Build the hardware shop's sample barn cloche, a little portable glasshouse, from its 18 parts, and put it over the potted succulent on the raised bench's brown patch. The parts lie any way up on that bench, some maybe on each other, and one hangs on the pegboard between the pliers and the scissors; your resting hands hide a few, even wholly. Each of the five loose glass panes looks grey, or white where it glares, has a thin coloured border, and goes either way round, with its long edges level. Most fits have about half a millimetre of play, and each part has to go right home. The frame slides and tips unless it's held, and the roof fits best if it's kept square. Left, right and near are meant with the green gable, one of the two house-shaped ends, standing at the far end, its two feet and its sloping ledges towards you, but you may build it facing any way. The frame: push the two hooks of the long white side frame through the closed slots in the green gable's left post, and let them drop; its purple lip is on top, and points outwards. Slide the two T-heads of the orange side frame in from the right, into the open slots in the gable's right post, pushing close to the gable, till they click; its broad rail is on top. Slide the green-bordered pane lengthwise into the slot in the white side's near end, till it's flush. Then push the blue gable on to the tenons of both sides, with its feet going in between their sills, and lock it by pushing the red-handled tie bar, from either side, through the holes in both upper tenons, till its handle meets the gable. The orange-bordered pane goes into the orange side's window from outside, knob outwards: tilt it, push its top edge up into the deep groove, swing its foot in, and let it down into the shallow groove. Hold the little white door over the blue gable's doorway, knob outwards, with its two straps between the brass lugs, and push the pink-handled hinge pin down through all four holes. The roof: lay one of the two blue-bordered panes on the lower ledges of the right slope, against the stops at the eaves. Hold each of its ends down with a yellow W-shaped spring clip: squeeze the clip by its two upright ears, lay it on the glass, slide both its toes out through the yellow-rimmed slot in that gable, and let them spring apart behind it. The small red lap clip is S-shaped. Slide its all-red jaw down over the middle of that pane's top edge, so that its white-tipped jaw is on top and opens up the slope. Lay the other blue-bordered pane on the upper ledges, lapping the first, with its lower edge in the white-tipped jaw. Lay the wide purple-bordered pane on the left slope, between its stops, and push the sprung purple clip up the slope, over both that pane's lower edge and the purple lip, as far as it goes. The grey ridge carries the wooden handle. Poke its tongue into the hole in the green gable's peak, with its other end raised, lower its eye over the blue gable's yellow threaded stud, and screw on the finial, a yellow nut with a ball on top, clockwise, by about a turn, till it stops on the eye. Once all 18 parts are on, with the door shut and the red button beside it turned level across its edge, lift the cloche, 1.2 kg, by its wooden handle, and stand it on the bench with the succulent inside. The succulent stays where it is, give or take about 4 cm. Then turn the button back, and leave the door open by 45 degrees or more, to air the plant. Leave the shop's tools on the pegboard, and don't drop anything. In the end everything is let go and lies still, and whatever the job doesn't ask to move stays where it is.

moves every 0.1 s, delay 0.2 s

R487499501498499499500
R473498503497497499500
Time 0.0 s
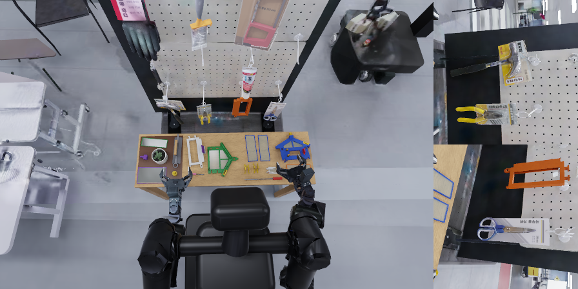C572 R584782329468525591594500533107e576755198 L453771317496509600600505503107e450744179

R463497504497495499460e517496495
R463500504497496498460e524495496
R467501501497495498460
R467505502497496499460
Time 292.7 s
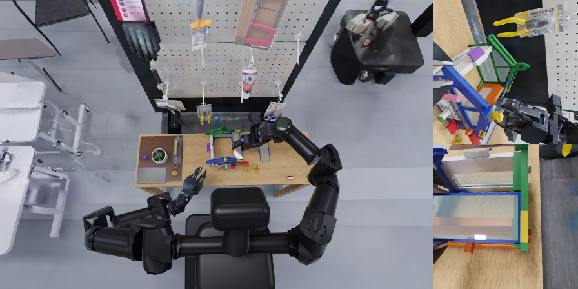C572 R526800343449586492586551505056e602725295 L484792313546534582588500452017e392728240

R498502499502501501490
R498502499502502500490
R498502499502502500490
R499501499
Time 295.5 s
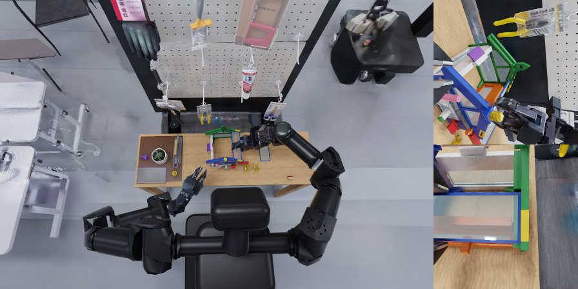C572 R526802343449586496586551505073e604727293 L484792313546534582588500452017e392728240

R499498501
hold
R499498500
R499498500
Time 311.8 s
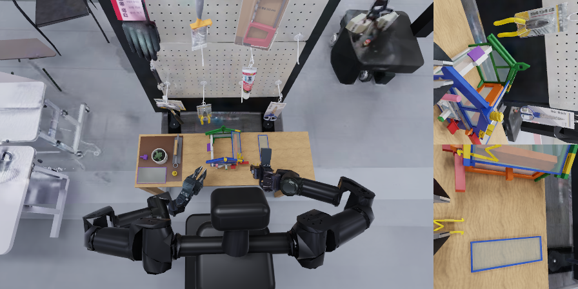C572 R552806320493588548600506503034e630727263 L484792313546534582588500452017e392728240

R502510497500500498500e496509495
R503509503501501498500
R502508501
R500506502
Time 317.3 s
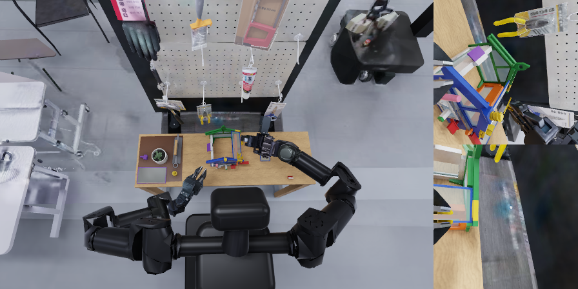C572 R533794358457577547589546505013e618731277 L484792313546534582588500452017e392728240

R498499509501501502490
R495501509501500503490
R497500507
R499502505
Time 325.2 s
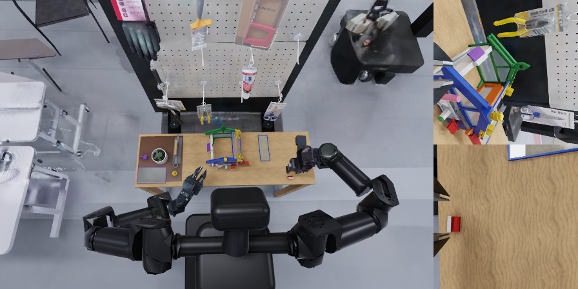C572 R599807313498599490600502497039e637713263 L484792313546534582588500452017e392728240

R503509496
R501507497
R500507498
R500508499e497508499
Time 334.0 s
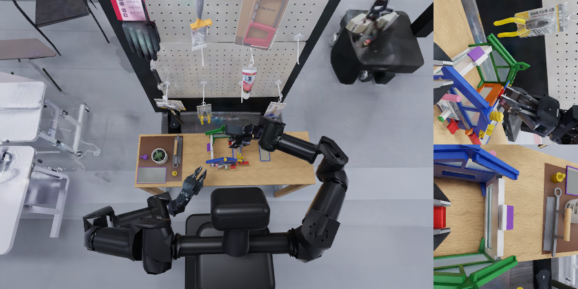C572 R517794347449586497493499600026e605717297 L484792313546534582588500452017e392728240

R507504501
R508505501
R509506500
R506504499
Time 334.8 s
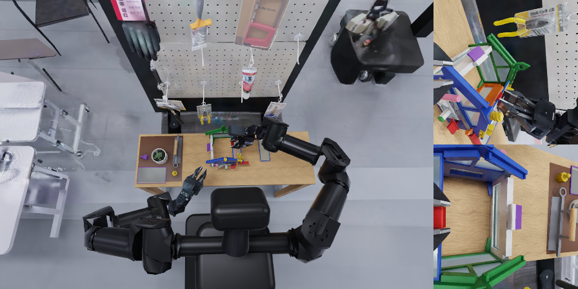C572 R521796348449586497494499600026e607717296 L484792313546534582588500452017e392728240

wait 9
R500501500
R500500500
R500500500500500500521
R500500500500500500521
R500500500500500500518
R500498502501500500505
R500498502
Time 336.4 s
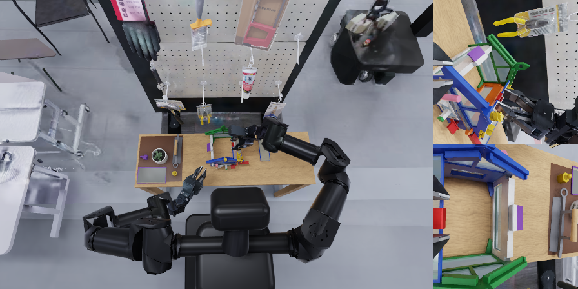C572 R521797347449586497494500600045e607717296 L484792313546534582588500452017e392728240

R499498501
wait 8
R506490500
R512481500
R513481502499502500500
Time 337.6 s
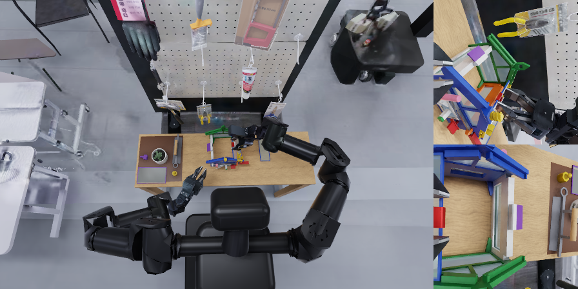C572 R522795347449586497493499600045e608716296 L484792313546534582588500452017e392728240

R510486501499504499500
R509491499499505499524
R508493499498506499525
R511495499497511497516
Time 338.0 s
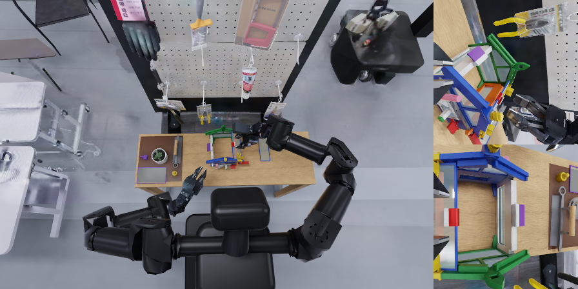C572 R527789348450587499498500600054e611713295 L484792313546534582588500452017e392728240

R513494499496514496500
R514495498496515496500
R515497498496517496500
R515499496495517496500
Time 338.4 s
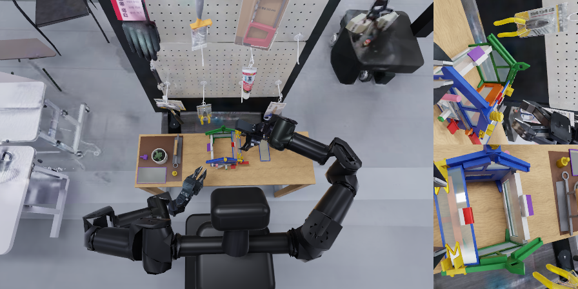C572 R533788348456590504518505598069e613713294 L484792313546534582588500452017e392728240

R515500497495517497500
R514501498496515497500e498514496
R513503498496514497500e496514497
R509504498496513498500
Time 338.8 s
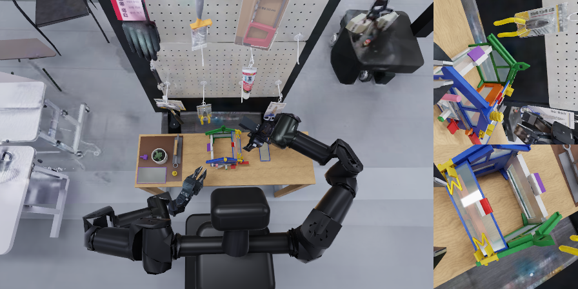C572 R540788347464593508542508590069e613715293 L484792313546534582588500452017e392728240

R511505499496513497500
R513507498495515497500
R514508497495517497500
R515509497495517496500e498505499
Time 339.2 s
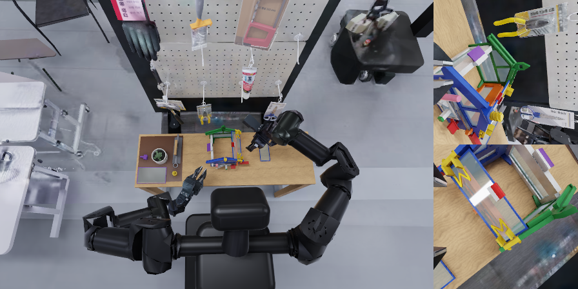C572 R546790346473596510563510577069e611720291 L484792313546534582588500452017e392728240

R515510497494517497500e500499500
R520512499494518495500
R518514497494518495500
R516515497495518496500
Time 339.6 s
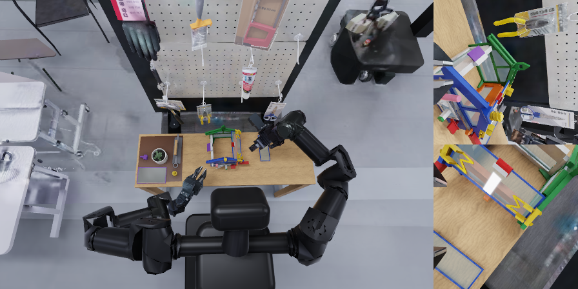C572 R552793346481598510579510560069e611723291 L484792313546534582588500452017e392728240

R517516497495518496500e506498497
R518519495494517496500e506497497
R521521495494517494500
R518522495495517495500
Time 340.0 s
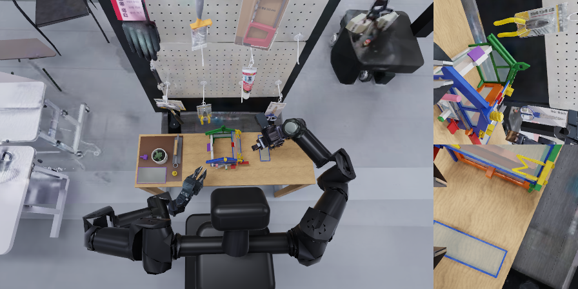C572 R560800345490599506594507534069e611725289 L484792313546534582588500452017e392728240

R517523494495517496500
R514520495495514496500
R511517496496510497500
R506515497497507498500
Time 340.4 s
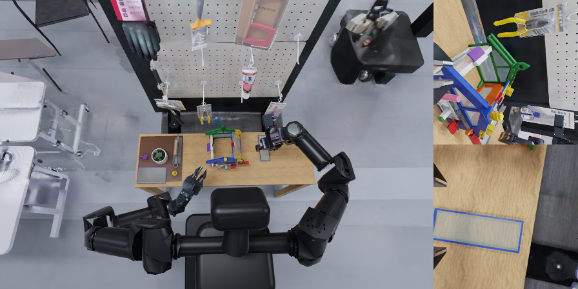C572 R566807344497600502599502514069e611726288 L484792313546534582588500452017e392728240

R506515496498505499500
R503510497498503500500
R502509498
R500509499
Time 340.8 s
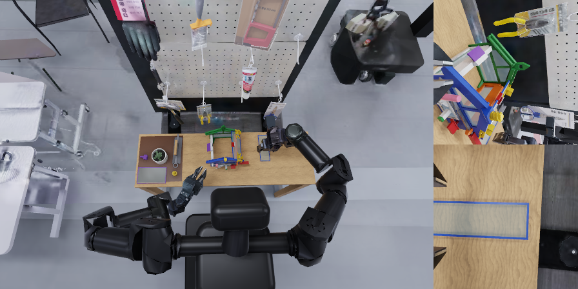C572 R568812344499600500600501506069e610728287 L484792313546534582588500452017e392728240

R500509499
R501509498
R500509498500501499500
R501509498
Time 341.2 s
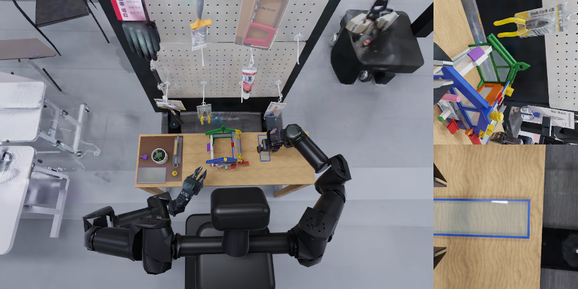C572 R568815344499600500600501506069e609729287 L484792313546534582588500452017e392728240

R500507498
R500503499
R500502499
R500502499
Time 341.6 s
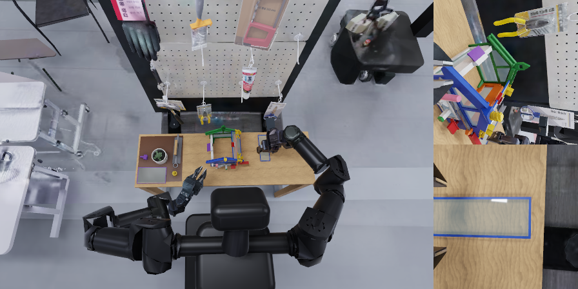C572 R568817344500600500600500506069e608730287 L484792313546534582588500452017e392728240

R500502499
R500501499
R501501499
R501501499
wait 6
R500507499
R499512499
R499510498
R499507499
R500507500
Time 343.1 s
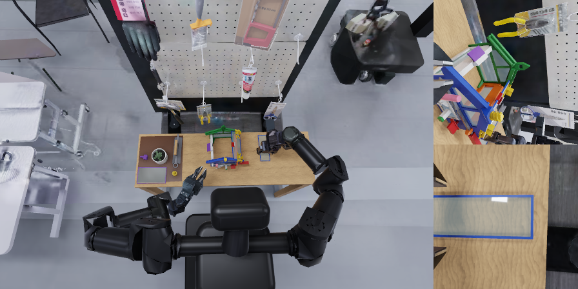C572 R568820343500600500600500505069e608731287 L484792313546534582588500452017e392728240

R499507499
R499507500
R499507500
R499507500
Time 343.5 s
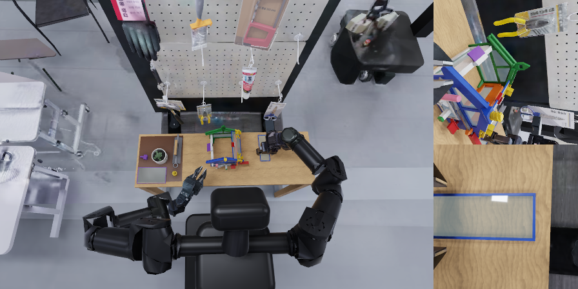C572 R568823343500600500600500505069e607731287 L484792313546534582588500452017e392728240

R499505500
hold
R500500500500500500460
R500500500500500500460
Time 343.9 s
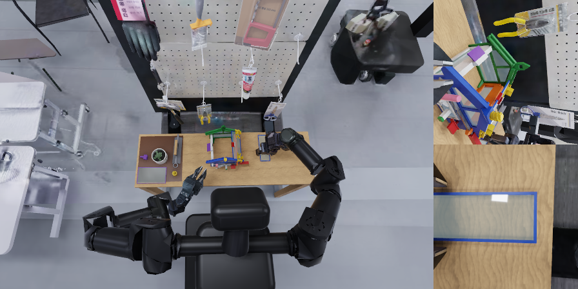C572 R568825343500600500600500505069e606732288 L484792313546534582588500452017e392728240

R499500500500500500460
R499500500500500500460
R500500500500500500460
R500500500500500500460
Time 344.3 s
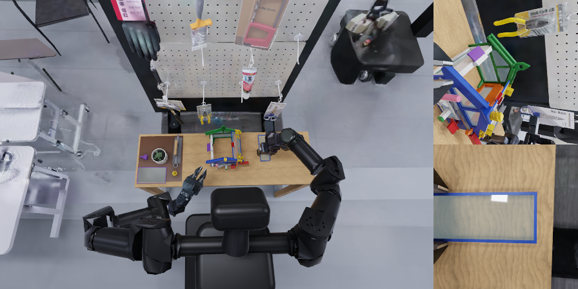C572 R568825343500600500600500505056e606732288 L484792313546534582588500452017e392728240

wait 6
R499489500
R499479500
R496476502500500502490
R493477503500500503490
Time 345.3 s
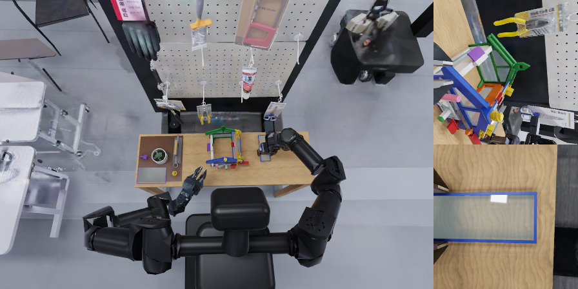C572 R568821342501600499600499505056e607731287 L484792313546534582588500452017e392728240

R487475502500500505490
R481472501500499506490
R473465501500499508490
R466459501500499511490
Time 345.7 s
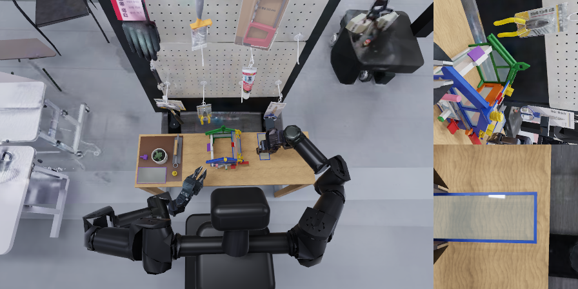C572 R563812341495600497600505505056e609729287 L484792313546534582588500452017e392728240

R461459501500499513490
R459462500499499513490
R456466500499499514490
R453468500499499515490
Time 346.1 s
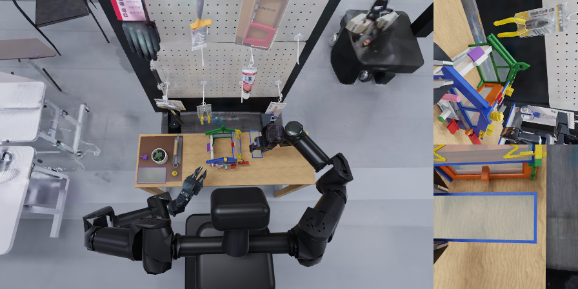C572 R548797340478597494597523506056e610728288 L484792313546534582588500452017e392728240

R457476499499499513490
R464484499499499511490
R473490499499499508490
R478495500499500507490
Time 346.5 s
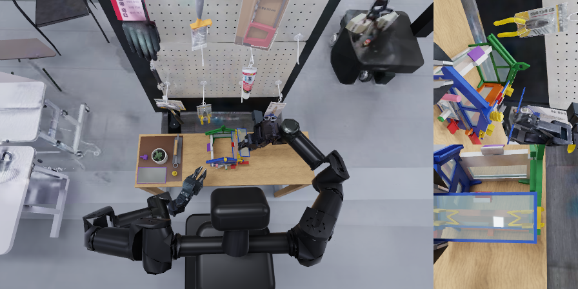C572 R530787338460591491591540506056e606729290 L484792313546534582588500452017e392728240

R480496500499500507490
R486498500499500504490
R489500500500500503490
R490502501
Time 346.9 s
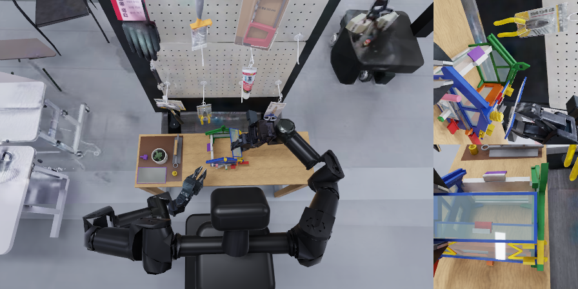C572 R523786338453588489588548506056e603730290 L484792313546534582588500452017e392728240

R493501501
R495502501
R496504501e494506499
R495505500
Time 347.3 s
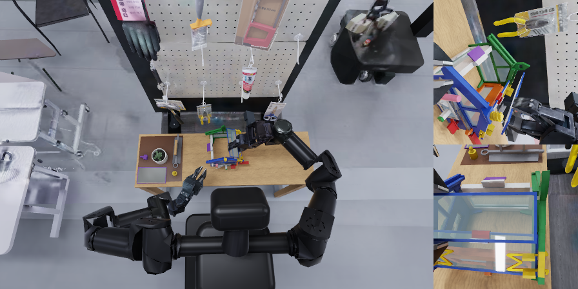C572 R520787338452587489587549506056e601732291 L484792313546534582588500452017e392728240

R494504500500500502490
R495504501
R498502501
hold
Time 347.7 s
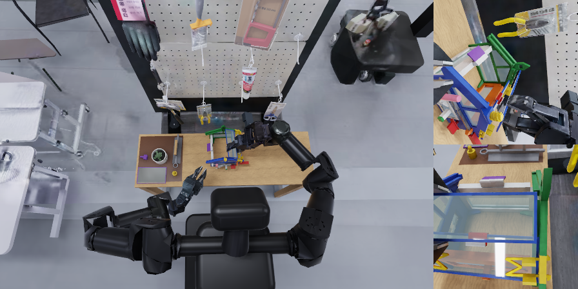C572 R518790337451587489587550506056e600733290 L484792313546534582588500452017e392728240

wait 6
R498502501
R496505501499500500490
R497504500
R498504501500501500490
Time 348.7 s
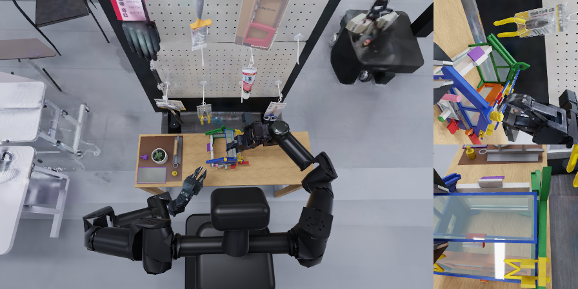C572 R517791338450586489586550506056e599734290 L484792313546534582588500452017e392728240

R497505503501501500490
R497505501502501500490
R498503500503501500490
R498503499503502500490
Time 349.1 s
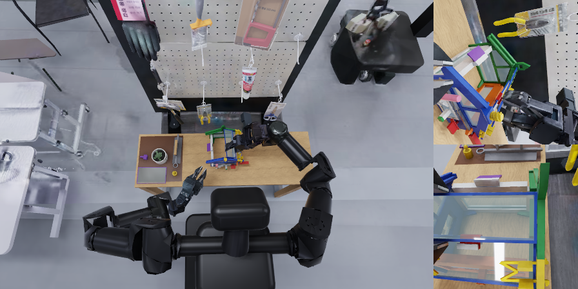C572 R516792338450586491586550505056e598734290 L484792313546534582588500452017e392728240

R498503499
R499503499502501500490
R498503499503502500490
R499502499
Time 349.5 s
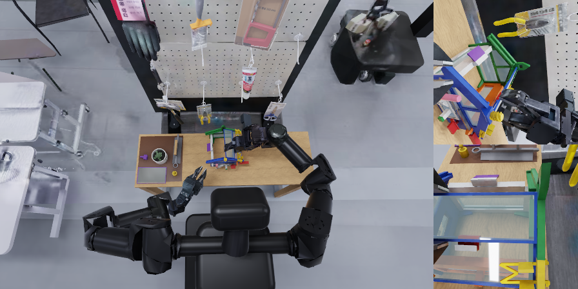C572 R516793338450586495586550505056e599736288 L484792313546534582588500452017e392728240

hold
hold
hold
R503502500
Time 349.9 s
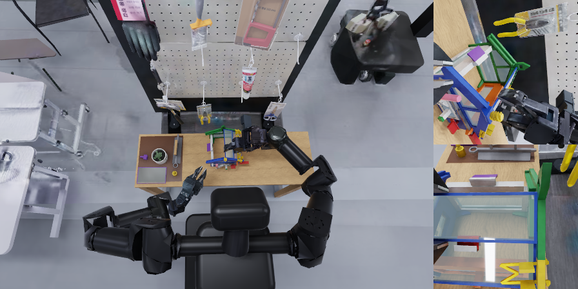C572 R515794338450586497586550505056e600737287 L484792313546534582588500452017e392728240

R505503500
R506504500
R506504500500499499490
R504503500
R502502500
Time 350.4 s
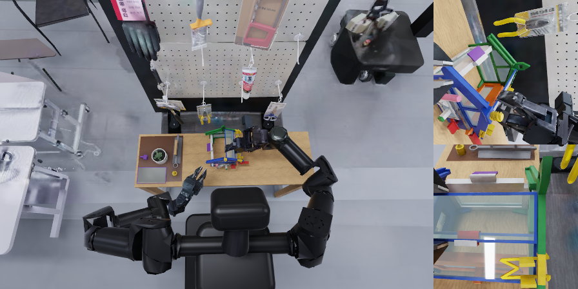C572 R517795338450586497586550506056e601737287 L484792313546534582588500452017e392728240

R502502500
R502502500
R502502500
R502502500
R502502500
R502502500
R502502500
R502501500
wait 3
R501501500
R500500500
R500500500500500500521
R499500500500500500521
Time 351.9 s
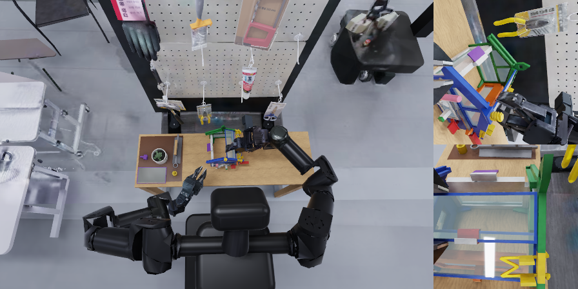C572 R517795338450587497586550506056e601736287 L484792313546534582588500452017e392728240

R499500500500500500518
R495497499500499502505
R495497499
R495497499
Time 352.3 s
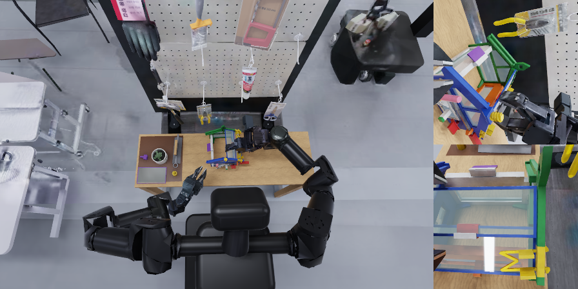C572 R518796338451587497587549506075e601736287 L484792313546534582588500452017e392728240

R495496499
R495496499
R496497499
R496497500
R496497500
R497497500
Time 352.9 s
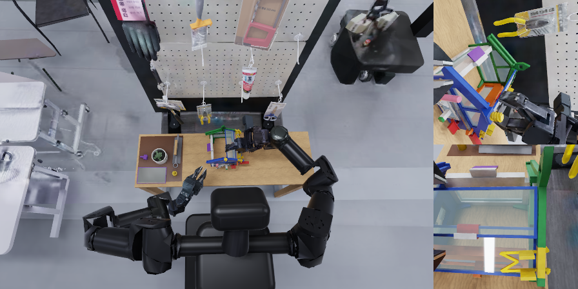C572 R518796338451587497587549506075e601736287 L484792313546534582588500452017e392728240

R497498500
R497498500
R498498500
R498498500
R498498500
R498498500
R498498500
R498498500
R499498500
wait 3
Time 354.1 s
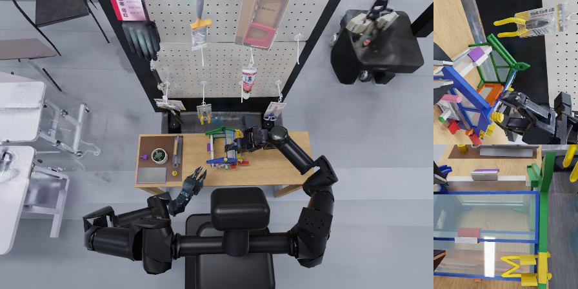C572 R517795338450587496586550507075e601736287 L484792313546534582588500452017e391727240

hold
R505491501 L491499500498503504500
R510482501 L483497500496506507500
R516474502 L475493503495508510540
R519471501 L471492502494510512540
R519474502 L468492503495511513540
